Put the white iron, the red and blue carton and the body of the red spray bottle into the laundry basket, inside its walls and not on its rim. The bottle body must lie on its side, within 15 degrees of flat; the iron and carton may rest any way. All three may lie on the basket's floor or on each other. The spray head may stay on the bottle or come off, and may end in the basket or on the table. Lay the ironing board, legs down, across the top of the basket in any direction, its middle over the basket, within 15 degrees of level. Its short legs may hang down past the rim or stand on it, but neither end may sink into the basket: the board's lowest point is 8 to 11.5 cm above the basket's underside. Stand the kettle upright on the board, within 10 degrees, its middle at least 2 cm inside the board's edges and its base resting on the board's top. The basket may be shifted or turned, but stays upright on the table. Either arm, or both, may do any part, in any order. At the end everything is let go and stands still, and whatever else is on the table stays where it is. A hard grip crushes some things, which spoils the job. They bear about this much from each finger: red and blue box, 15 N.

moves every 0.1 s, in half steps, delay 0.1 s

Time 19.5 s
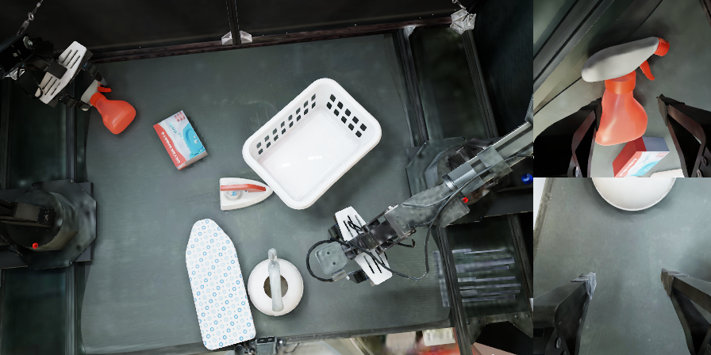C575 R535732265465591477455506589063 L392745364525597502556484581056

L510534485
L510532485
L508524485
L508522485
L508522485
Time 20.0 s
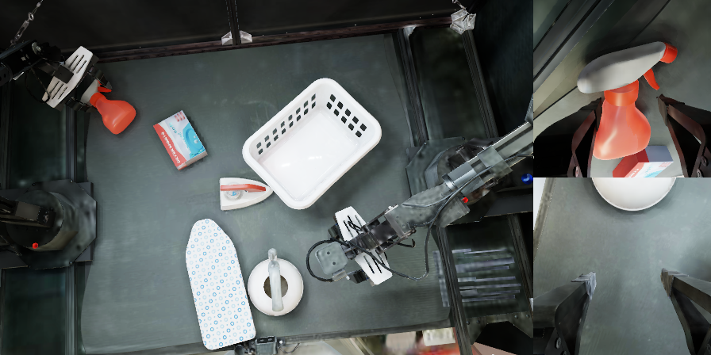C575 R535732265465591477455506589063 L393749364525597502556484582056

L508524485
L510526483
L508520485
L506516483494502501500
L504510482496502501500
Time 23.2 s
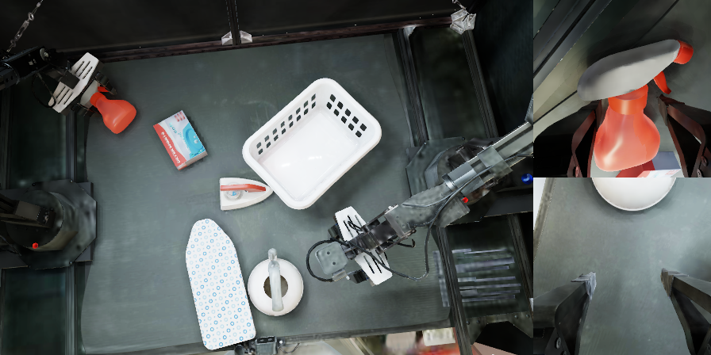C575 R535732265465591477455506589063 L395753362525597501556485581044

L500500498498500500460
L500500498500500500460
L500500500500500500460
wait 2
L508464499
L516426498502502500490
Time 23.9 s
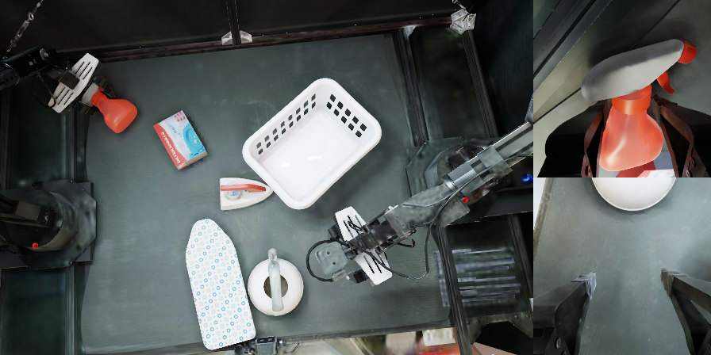C575 R535732265465591477455506589063 L395753361524597499556487582044

L549402496508506499490
L575396498514506498490
L598406491515508496490
L608410490517510494490
L610412488517510494490
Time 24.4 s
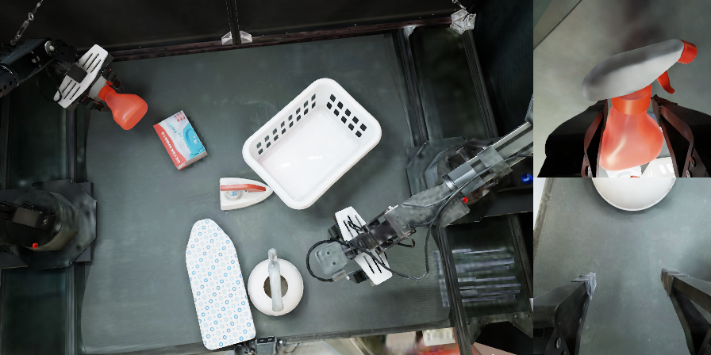C575 R535732265465591477455506589063 L411735358525597502559483579044

L612412488517510494490
L613412486517510494490
L615414487519510494490
L602424489517508494490
L590438492515508496490
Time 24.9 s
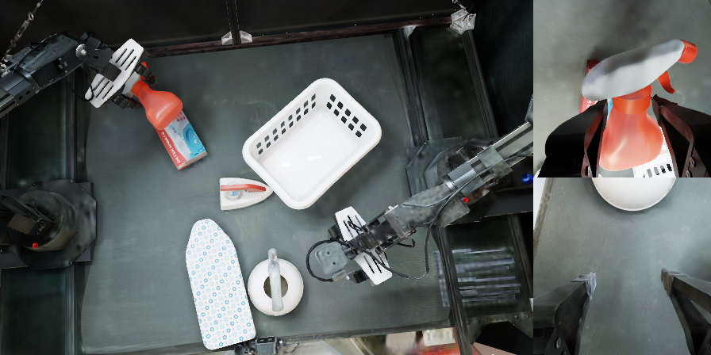C575 R535732265465591477455506589063 L435720353528596510563474573044

L581446494513506496490
L559462500510504497490
L559468498508506497490
L567468499508504497490
L582466493510506497490
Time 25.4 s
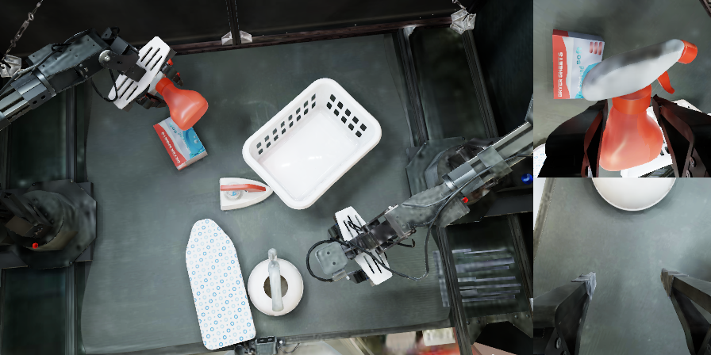C575 R535732265465591477455506589063 L449713351530594515565469569044

L563472494508506497490
L563476494508506497490
L569476497509504495490
L584474493511506495490
L567476495509506495490
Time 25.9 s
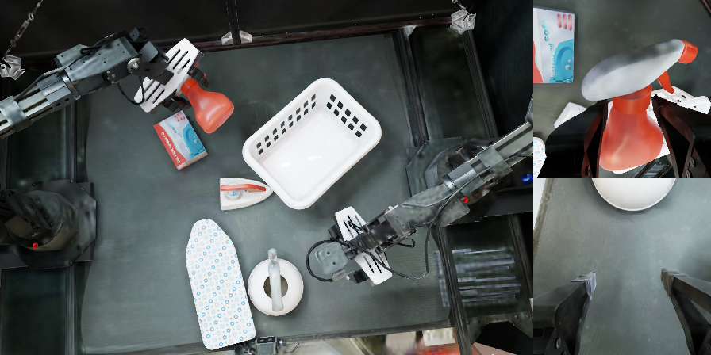C575 R535732265465591477455506589063 L464709349531593518567465565044

L565480494511504495490
L571480495511504495490
L586478491511506495490
L568480493509506495490
L565482494509504495490
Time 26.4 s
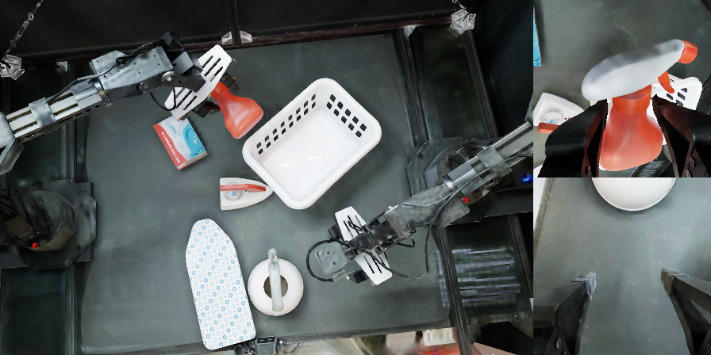C575 R535732265465591477455506589063 L478708346533592522569461561044

L571484495509504495490
L584484489511506495490
L566484490509506495490
L566484490509506495490
L573486493509504495490
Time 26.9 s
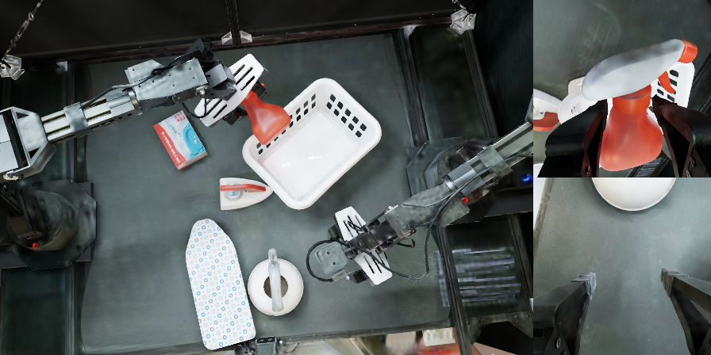C575 R535732265465591477455506589063 L492708344534591525570458557044

L584488491511504495490
L564486488509504495490
L564486490509504495490
L573486495511504493490
L579488494511506493490
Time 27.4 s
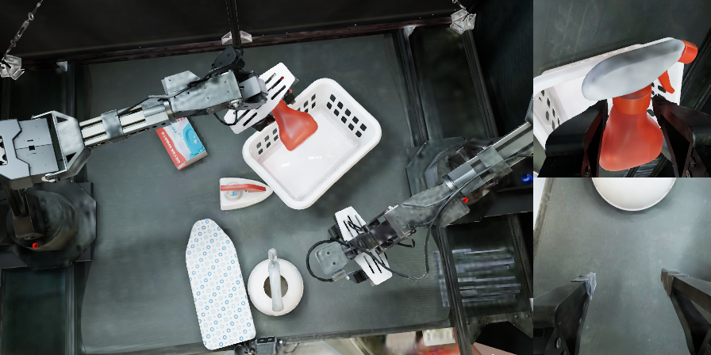C575 R535732265465591477455506589063 L507710341535589528571455553044

L564484492509506493490
L553482493507504495490
L547480498507502495490
L545480498507502493490
L539480497507502493490
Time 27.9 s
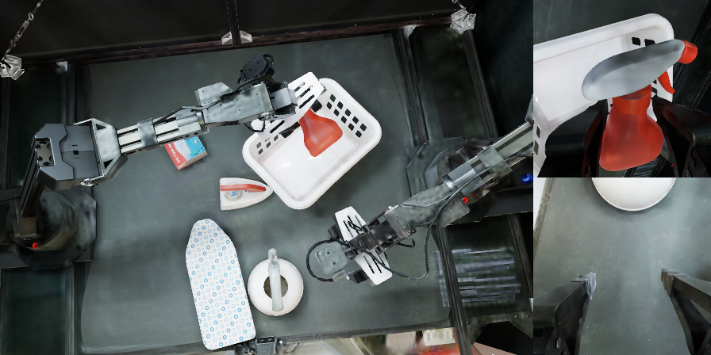C575 R535732265465591477455506589063 L519712339537588530573453549044

L531476498507502493490
L526474499505502495490
L522476501505502495490
L520474501505502495490
L520474499505502495490
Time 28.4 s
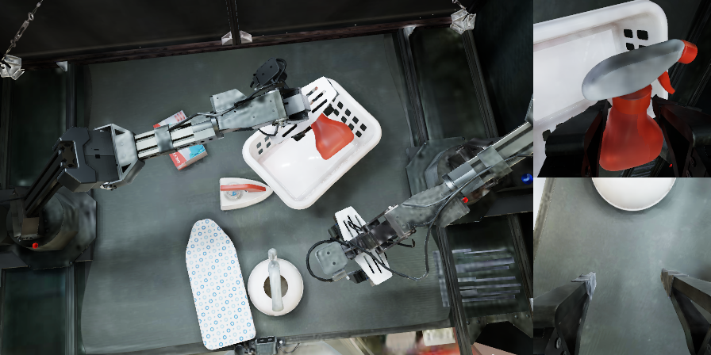C575 R535732265465591477455506589063 L524713338537587531573451548044

L520474499505502495490
L516474498505502495490
L510470503505502495490
L503470504505502495490
L504470503505502495490
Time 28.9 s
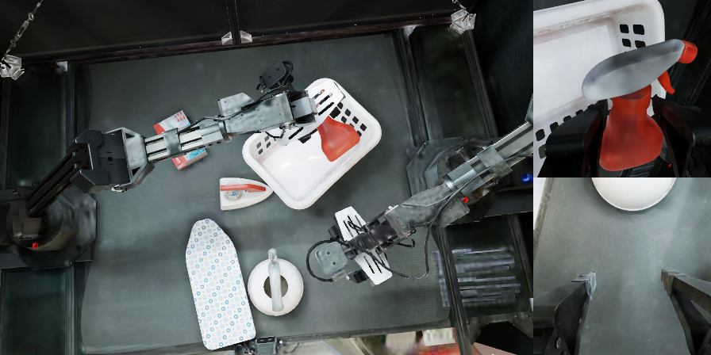C575 R535732265465591477455506589063 L527714338538587532573451548044

L504470503505502495490
L502470502505502495490
L502472502503502494490
L502472502503502494490
L501470504
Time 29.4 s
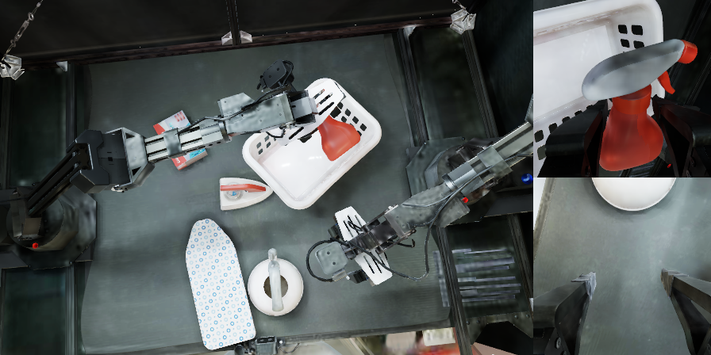C575 R535732265465591477455506589063 L527714338538587532573451548044

L499470504
L499470504
L499470504
L499470504
L499470504
L500472502
L500470502
L500472502
L500472502
L500470502
L499472504
L499472504
L500470502
L499470504
L500472502
L500470502
L499472504
L503496508505502493490
L506522515505502491490
L506536517505502491490
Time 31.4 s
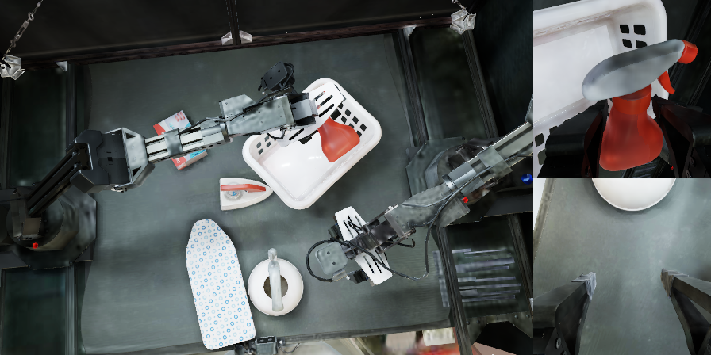C575 R535732265465591477455506589063 L528720338538587532574450546044

L504536517506500489490
L502508516505500491490
L502510514505500491490
L500520514503498492490
L498508516503498492490
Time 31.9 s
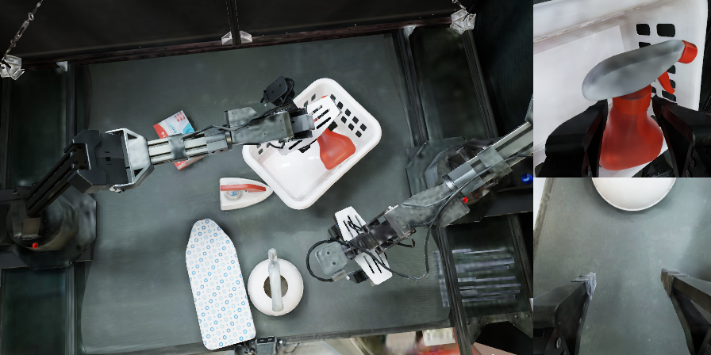C575 R535732265465591477455506589063 L528734338540585532573448545044

L500512514503498494490
L500522514503498494490
L500528514503498494490
L498534514
L498530514
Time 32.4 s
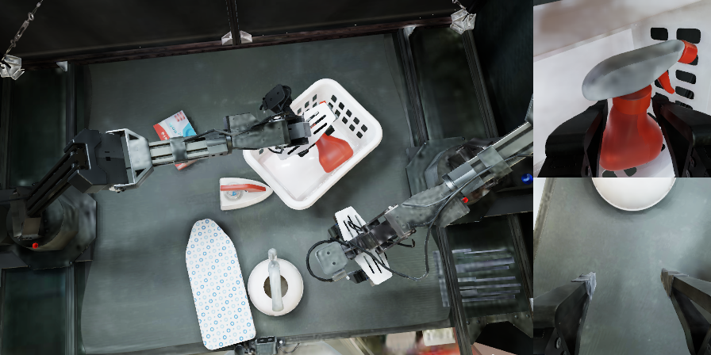C575 R535732265465591477455506589063 L528741339542584533572446545044

L498528514
L496516514
L498504512
L498496512
L498494514
